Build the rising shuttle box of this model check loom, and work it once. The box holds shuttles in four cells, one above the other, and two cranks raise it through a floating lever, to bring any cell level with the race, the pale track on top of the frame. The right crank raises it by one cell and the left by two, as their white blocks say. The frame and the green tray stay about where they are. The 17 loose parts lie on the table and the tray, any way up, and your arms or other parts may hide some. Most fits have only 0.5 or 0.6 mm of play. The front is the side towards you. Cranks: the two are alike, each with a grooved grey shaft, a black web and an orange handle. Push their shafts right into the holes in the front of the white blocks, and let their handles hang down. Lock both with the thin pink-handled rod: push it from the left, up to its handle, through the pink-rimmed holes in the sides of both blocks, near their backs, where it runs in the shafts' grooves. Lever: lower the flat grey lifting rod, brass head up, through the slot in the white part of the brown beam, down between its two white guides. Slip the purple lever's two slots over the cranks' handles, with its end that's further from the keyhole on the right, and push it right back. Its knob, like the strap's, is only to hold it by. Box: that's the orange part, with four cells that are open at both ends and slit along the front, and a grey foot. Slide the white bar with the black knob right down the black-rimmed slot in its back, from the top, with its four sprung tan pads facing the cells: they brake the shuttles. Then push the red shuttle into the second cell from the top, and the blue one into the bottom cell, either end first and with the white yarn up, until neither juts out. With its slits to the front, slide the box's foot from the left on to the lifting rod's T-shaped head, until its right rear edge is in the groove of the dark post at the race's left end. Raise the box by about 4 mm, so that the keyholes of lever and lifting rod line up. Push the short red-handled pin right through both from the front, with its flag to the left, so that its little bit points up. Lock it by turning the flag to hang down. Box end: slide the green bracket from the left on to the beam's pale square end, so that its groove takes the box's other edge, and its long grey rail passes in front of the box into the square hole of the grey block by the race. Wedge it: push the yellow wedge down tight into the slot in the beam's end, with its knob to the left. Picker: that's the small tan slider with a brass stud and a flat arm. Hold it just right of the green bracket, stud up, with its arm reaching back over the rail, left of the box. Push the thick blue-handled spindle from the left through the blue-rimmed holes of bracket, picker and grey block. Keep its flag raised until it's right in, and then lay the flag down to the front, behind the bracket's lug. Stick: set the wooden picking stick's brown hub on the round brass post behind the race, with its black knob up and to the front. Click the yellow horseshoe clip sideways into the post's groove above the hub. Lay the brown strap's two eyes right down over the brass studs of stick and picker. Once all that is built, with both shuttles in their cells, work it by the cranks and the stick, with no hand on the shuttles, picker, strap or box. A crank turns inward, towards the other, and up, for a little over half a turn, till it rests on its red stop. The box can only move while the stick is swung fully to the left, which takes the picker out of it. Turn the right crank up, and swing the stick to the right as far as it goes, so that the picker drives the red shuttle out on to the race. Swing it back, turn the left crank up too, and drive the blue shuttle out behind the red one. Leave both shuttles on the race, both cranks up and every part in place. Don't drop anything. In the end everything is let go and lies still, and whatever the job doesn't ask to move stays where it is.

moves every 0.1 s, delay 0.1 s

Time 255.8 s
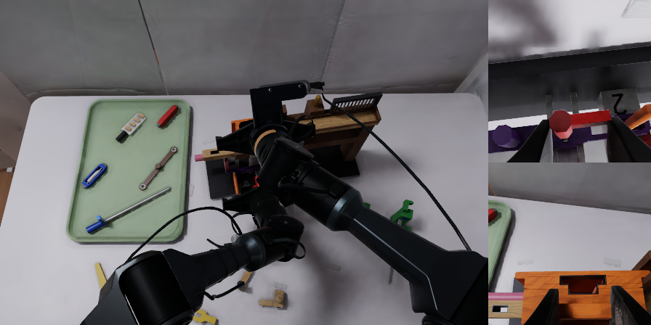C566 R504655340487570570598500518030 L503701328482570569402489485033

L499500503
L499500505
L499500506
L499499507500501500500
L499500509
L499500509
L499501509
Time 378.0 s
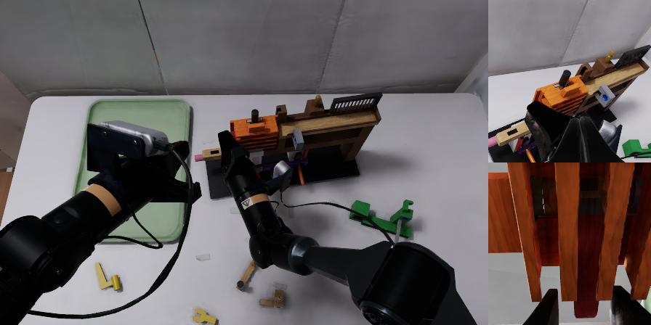C566 R489665339463503593503600497030 L478620311553542574585466459000

R500500499500500500491 L500494498
R499500499500500500491 L499494499
R499500500500500500491 L499494499
R499500499500500500491 L499494498
R499500499501500500493 L500494498
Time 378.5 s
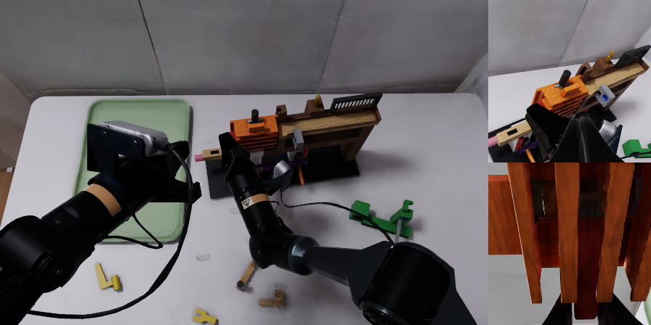C566 R489665339463503593503600497013 L478620311553542574585466459000

R499500499500500500495 L500494498
R500500499500500500495 L500494498
R499500499500500500495 L499494499
R496500498500499500506 L499494499
R494500498 L499494498
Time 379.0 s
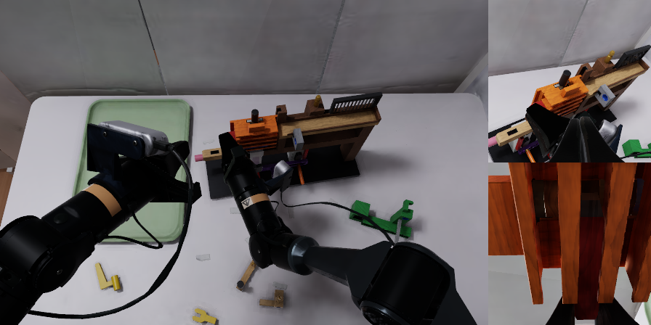C566 R489665339463503593503600497012 L478620311553542574585466459000

R492500497 L500494498
R491500497 L500494498
R488500497 L500494498
R486500496 L500494498
R483500496 L499494499
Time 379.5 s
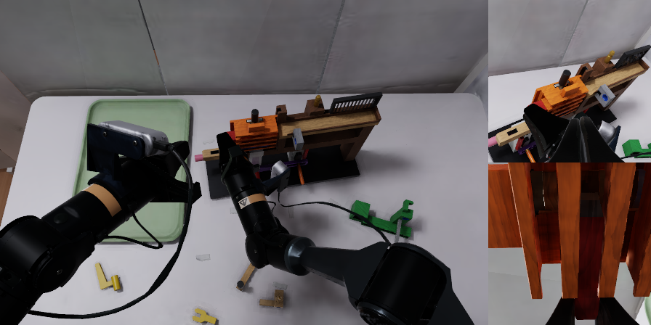C566 R488665339464504593502600497012 L478620311553542574585466459000

R481500496 L499494499
R480499495 L499494498
R479499495 L500494498
R479499495 L500494498
R480500495 L500494498
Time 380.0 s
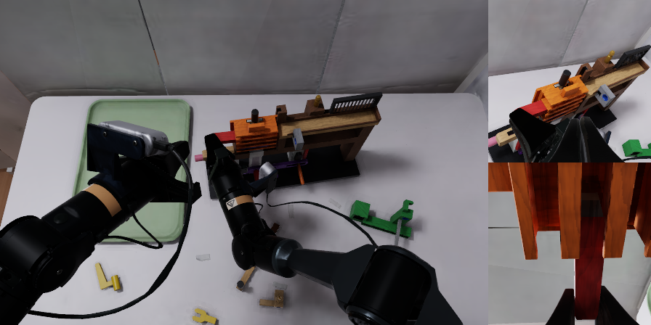C566 R481665338464503593502600497012 L478620311553542574585466459000

R480500495 L499494499
R481500495 L499494499
R486500495 L499494498
R492500495 L500494498
R495501496 L500494498
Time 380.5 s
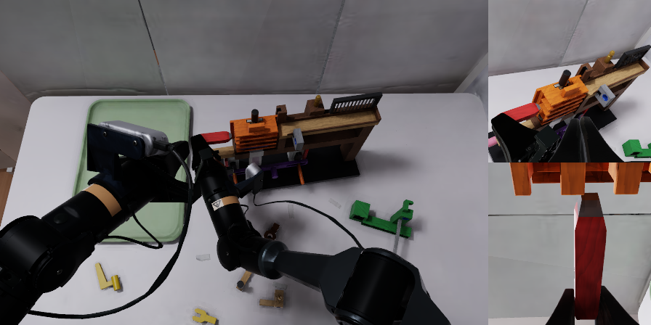C566 R476665338463503593503600497012 L478620311553542574585466459000

R496500496 L500494498
R496500496 L500494498
R496500496 L499494498
R496500496 L499494499
R496500496 L499494499
R496500497 L500495498
R498500498 L500494498
L500494498
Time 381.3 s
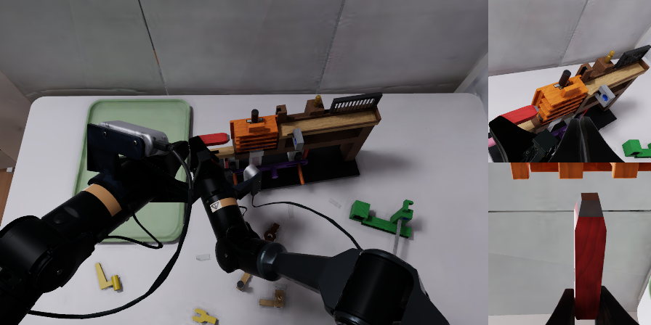C566 R475665337463504593503600497012 L478620311553542574585466459000

L499494498
L500494498
R499500488500498498490 L499495499
R498499477500496496490 L499495499
R497504477499492488490 L499494499
R498507484500489481490 L500494498
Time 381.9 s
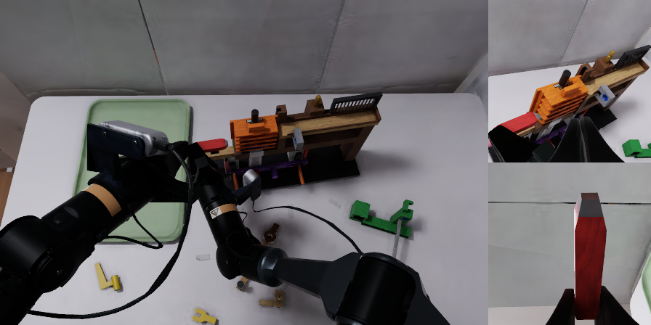C566 R474666333460506591507600497012 L478620311553542574585466459000

R498514489500486475490 L500494498
R498520490499483471490 L500494498
R502524490499482470490 L500494498
R505525489499482469490 L500494498
R509525487500481470490 L499494499
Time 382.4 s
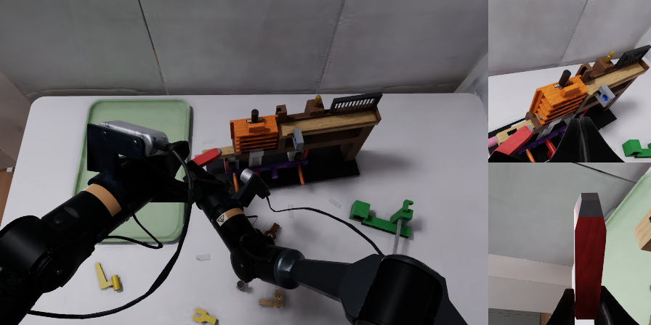C566 R472673327446524581541591501012 L478620311553542574585466459000

R511525486500480470490 L499494499
R516526485500480470490 L499494498
R519526484500480470490 L500494498
R524526482501479470490 L500494498
R527526482500479471490 L500494498
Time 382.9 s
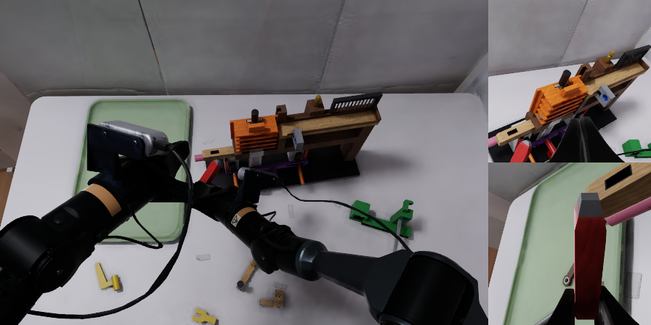C566 R477684320440548564572567517012 L478620311553542574585466459000

R531525481500478471490 L500494498
R534525480500478472490 L499494498
R539524478499478472490 L499495499
R542524477499478472490 L499495499
R546523476498477472490 L500494498
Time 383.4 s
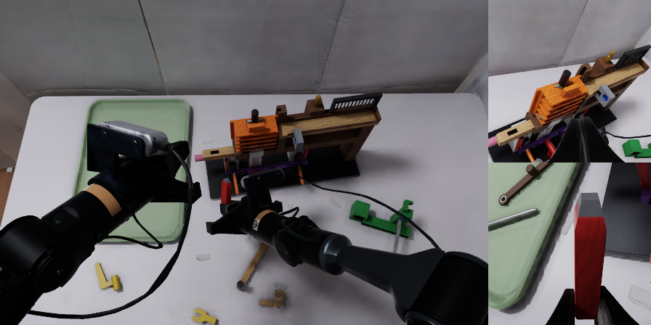C566 R489695312446571545583536543012 L478620311553542574585466459000

R548522476497477472490 L500494498
R552520475496477472490 L500494498
R555518475496477473490 L499494498
R559516474495477473490 L499494499
R562514474494477473490 L499494499
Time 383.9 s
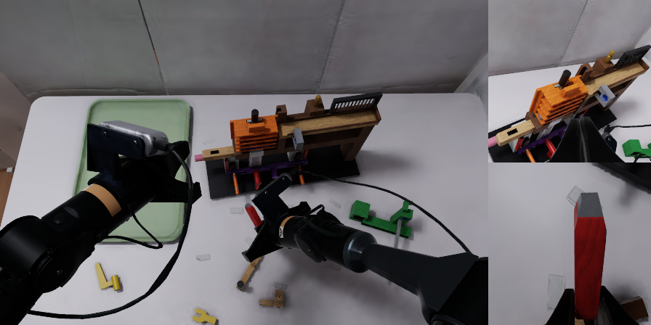C566 R508703302465590527572508569012 L478620311553542574585466459000

R565512473492477473490 L500494498
R567510472491477474490 L500494498
R569507471490477474490 L500494498
R571505470489478474490 L500494498
R571502471488479474490 L500494498
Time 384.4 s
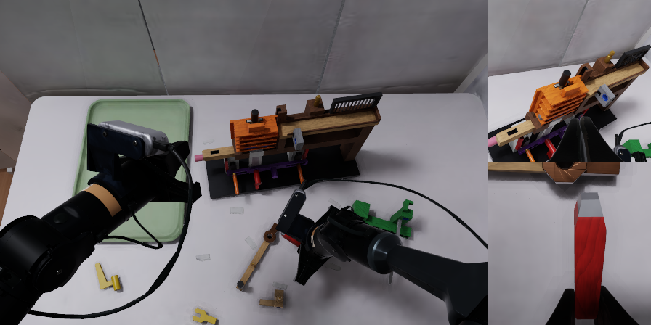C566 R533706292493599509544495589012 L478620311553542574585466459000

R570499471487480475490 L499494499
R561500475488483478490 L499494499
R552502478489486482490 L499494499
R534509485492492488490 L500494498
R520515491495497493490 L500494498
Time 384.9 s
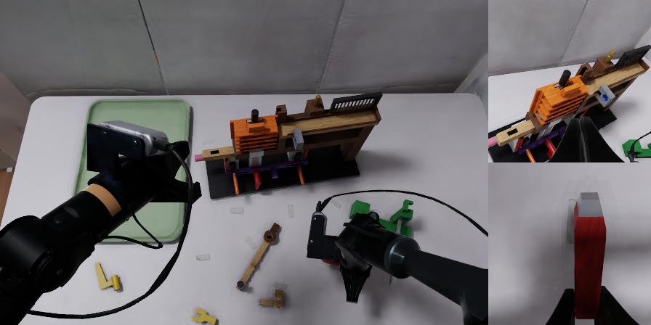C566 R556707284520598498518499598012 L477620311553542574585466459000

R512513494497500496490 L500494498
R508509496 L500494498
R506504497 L500494498
R506503496 L499494499
R506503496 L499494499
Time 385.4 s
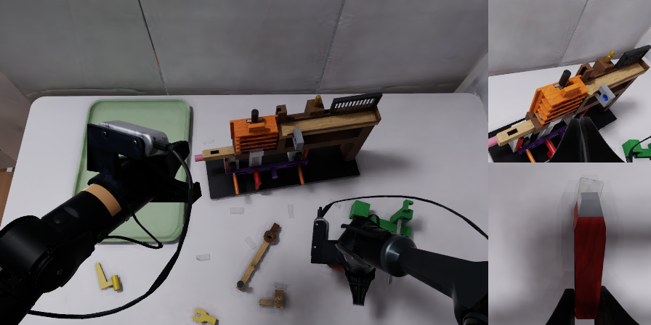C566 R558710283524597496514501599012 L477620311553542574585466459000

R506503496 L499494499
R506503496 L500494498
R506502496 L500494498
R506502496 L500494498
R505502497 L500494498
R504502497 L500494498
R504502497 L499494499
R504501497 L499494499
R504501497 L500494498
R504501497 L500494498
R504501497 L500494498
R504501497 L499494498
R503501498 L499494499
R502501499 L499494499
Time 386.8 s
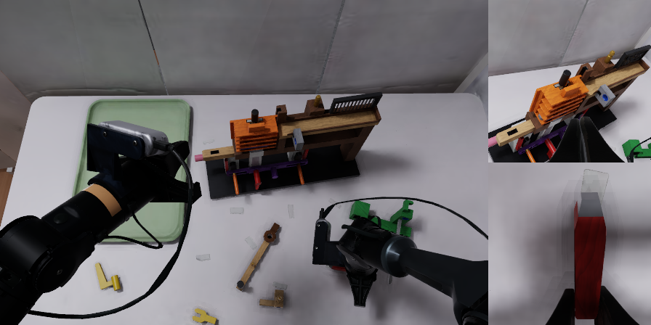C566 R559710282525597495516501599012 L477620311553542574585466459000

L500494498
L500494498
R501503500 L500494498
R501506500 L500494498
R501506500 L500494498
R500507500 L499494499
R500508500 L499494499
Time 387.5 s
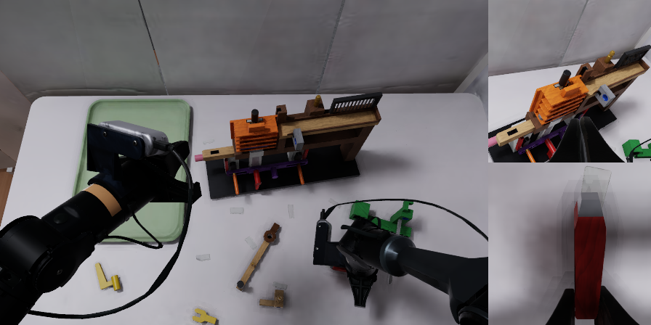C566 R560712282525597495516501599012 L477620311553542574585466459000

R499507500 L499494498
R499504501 L500494498
R499502501 L500494498
R500502500 L500494498
R500502500 L500495498
L499494499
L499494499
L499494498
L500494498
L500494498
L500494498
L500494498
L499494499
L499495499
R500501500500500500514 L499495498
R500501500500500500513 L500494498
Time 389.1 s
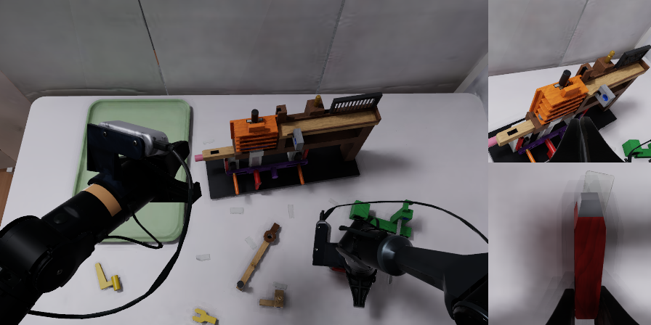C566 R560713282525597495516501599013 L477620311553542574585466459000

R500501500500500500509 L500494498
L500494498
L500494498
L499494499
R496482501500499501500 L499494499
R492465502 L499494498
